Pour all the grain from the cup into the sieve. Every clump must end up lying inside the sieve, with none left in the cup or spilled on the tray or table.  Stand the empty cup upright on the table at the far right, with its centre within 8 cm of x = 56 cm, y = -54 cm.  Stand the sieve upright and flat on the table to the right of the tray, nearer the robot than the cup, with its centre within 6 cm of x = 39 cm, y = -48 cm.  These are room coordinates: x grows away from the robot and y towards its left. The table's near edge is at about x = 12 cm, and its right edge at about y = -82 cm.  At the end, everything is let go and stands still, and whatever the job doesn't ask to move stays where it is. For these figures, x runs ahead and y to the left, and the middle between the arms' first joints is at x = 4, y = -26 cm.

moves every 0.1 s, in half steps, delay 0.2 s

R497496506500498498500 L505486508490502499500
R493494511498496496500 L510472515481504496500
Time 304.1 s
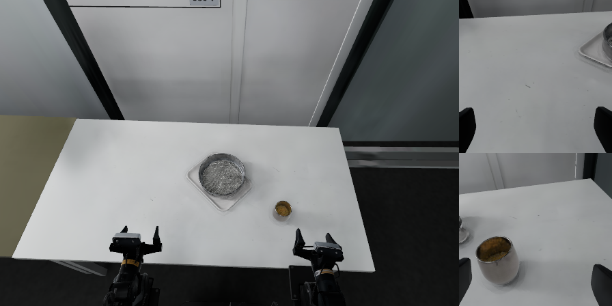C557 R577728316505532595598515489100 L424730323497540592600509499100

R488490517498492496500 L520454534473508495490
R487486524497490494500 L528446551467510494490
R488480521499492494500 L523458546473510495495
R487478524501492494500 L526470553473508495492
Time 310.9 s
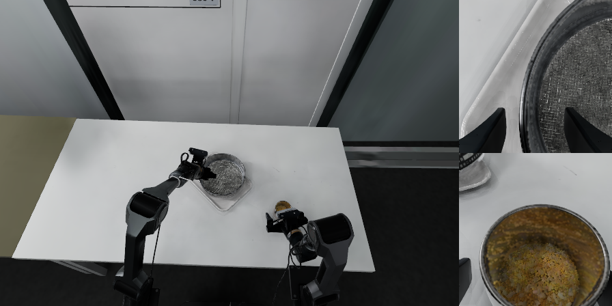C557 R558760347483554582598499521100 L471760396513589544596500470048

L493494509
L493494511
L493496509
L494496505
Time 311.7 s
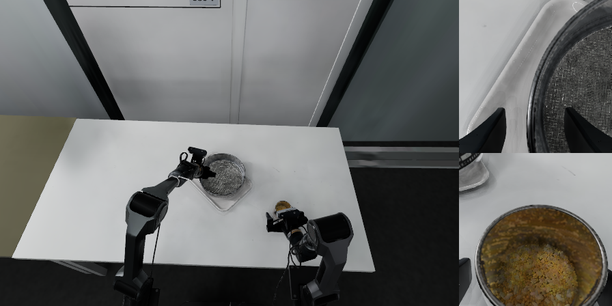C557 R558760347483554583598499520100 L470760397513588546596501471048

R498494500500500500460 L498498500500500500460
R498490502500500500460 L494496501500500500460
R500492502500500500460 L494496501500500500467
R498496500498500500460 L496496500500500502487
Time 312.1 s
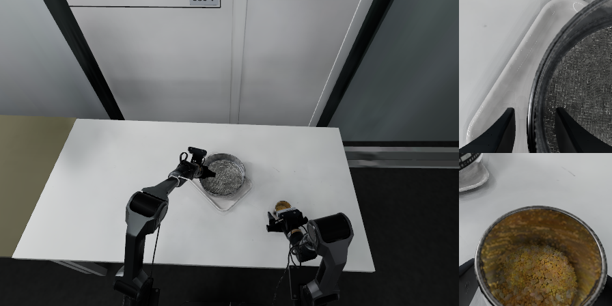C557 R558760348483554583598499520074 L470760397513588546596501471013

R498496502500500500460 L498500498498502502494
R498496502500500500460 L498502496498502502494
R496482504 L498496496498502500494
R495468509502498502490 L498490496
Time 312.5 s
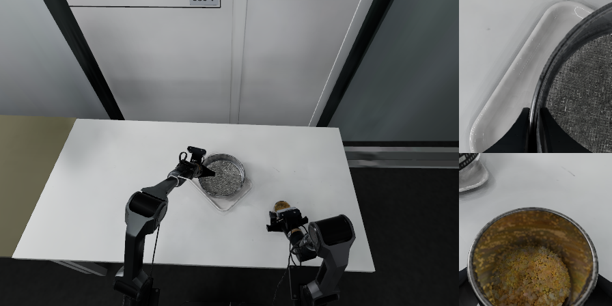C557 R558760348484554582598499520074 L470759398513587547596500472007

R490444517504496502490 L498480496496502498494
R487426526508494503490 L498472496494502497494
R488442519506494501490 L500476496494502497494
R486444518506494503490 L502470498496502496494
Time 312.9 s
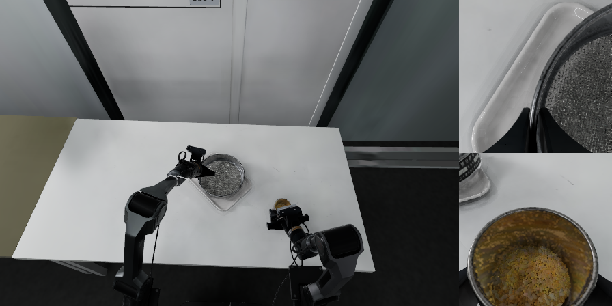C557 R557753350483553583598499521074 L469758397514588545596499472006

R484444518506494503490 L504468498496502496495
R482438522508494503490 L504464500497500494495
R486448518506496503490 L506464501499500492495
R488456515506496503490 L506464503501498492495
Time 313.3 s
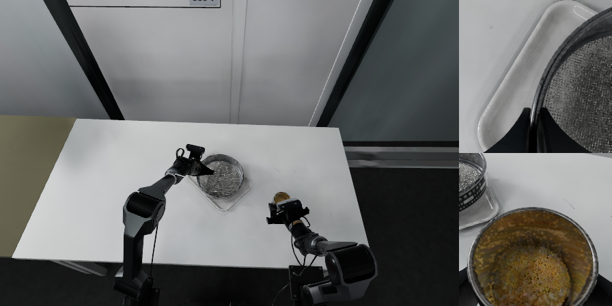C557 R555744353479551584597498525074 L469755396515590542595498470006

R487462513506496503490 L507466505501498494495
R487464513506496503490 L507468505
R489466511507498505490 L506470503501500494495
R491468511507498505490 L506472503501500494495
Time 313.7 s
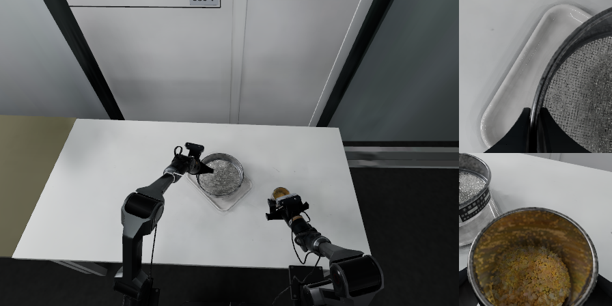C557 R554739354478549584596498527074 L469753397516590541595497470006

R491470511506498503490 L506472503501500494495
R491470511506496503490 L508472503
R491470511506496503490 L508472503
R493474509506498503490 L507474505
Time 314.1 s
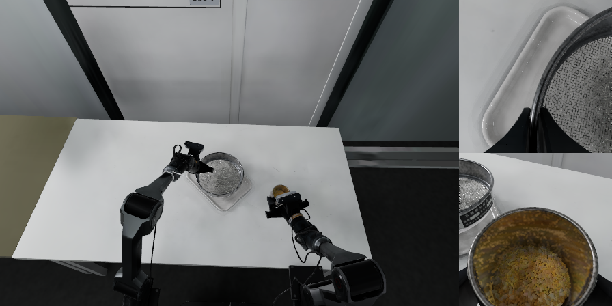C557 R553737356476548585596499528074 L469752397517590540595495470006

R495480507504500504490 L507476505
R497482506 L506478503
R496484504 L506480503
R494484505 L508480503
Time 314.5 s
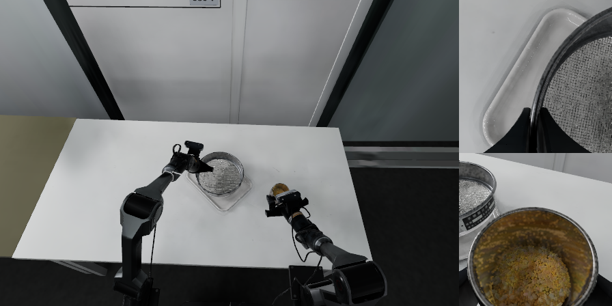C557 R552736356475547584596498529074 L469751397517590540595495470006

R496484504 L506484503
R496486504 L504490504
R496492502 L502496502
R496496502
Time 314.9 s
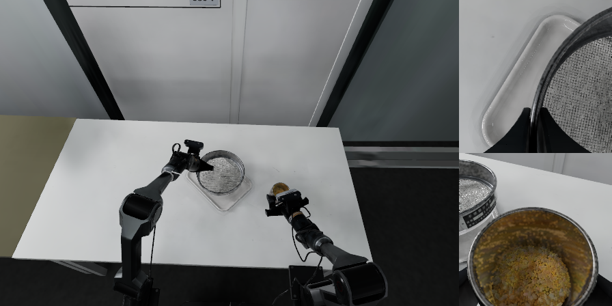C557 R552734357475546585596499528074 L470749397519589541595494471006

hold
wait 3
R485492514506492495490
R469484526509484491490
R450478542515474486490
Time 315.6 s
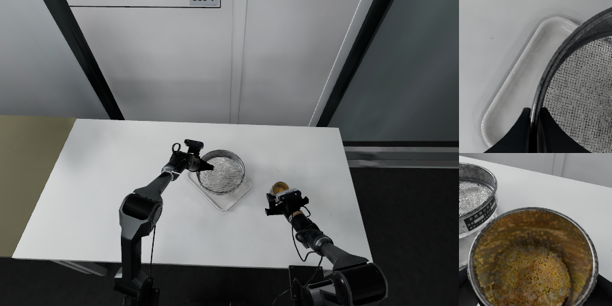C557 R552733357475545586596499528074 L470749397519589541595494471006

R439476549518468484490
R448480540517472486490
R446480540518472484490 L500500500500500502495
R441480545520470482490
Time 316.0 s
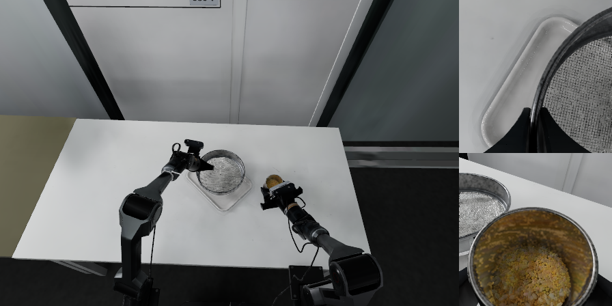C557 R544729365466540585591491541074 L470749397519589541595494471006

R448484540516474484490
R446484540518472484490
R441484545520470484490 L500502498500500504495
R450488538519474486490
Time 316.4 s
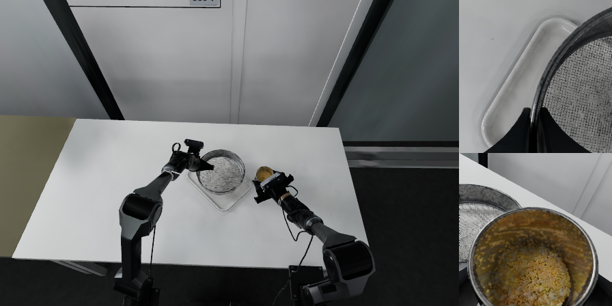C557 R536725373457535583583479552074 L470748397519589541595494471006

R446488538519472486490
R440488543520470484490
R452490536519476486490 L504502498
R448490538521474486490
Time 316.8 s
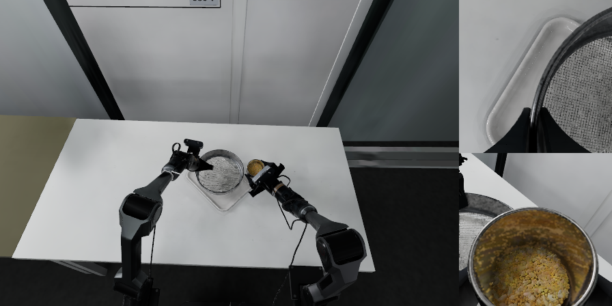C557 R527723381447531579572467561074 L469748398517589542596496471006

R442490543522472483490 L502500500502500502495
R452492536519476486490
R448494536521474486490
R444494542522472483490
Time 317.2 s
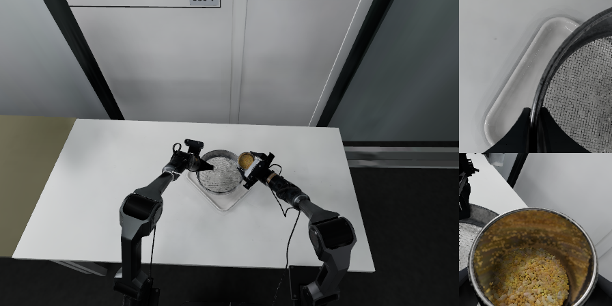C557 R519721389438527574559454566074 L469748397516589542596496471006

R455496533519478488490
R451498534521476488490
R450498536521476488490
R455498533519478488490
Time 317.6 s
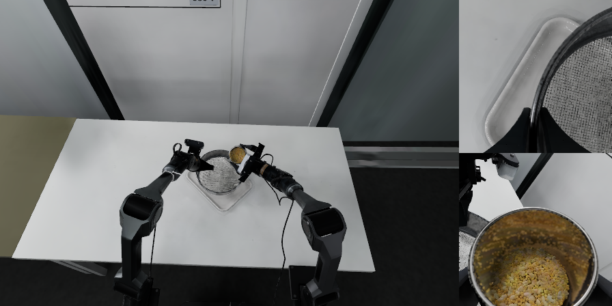C557 R511719396431523568547443567074 L469748398516589542596496471006

R461500528517482490490
R466500524515484492490
R470500523513486492490
R474500519509488493490
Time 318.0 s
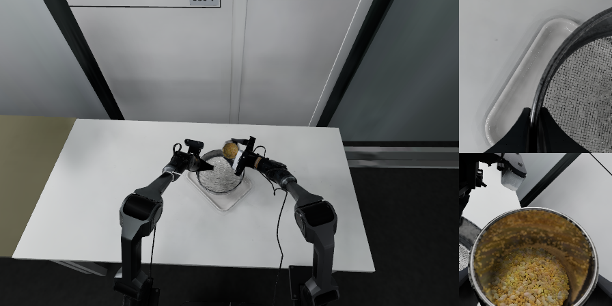C557 R504719402424521562535432565074 L469748398516589543596496471006

R479502514508490495490
R483502512506492497490
R491502507532490478490
R496502502558486459490
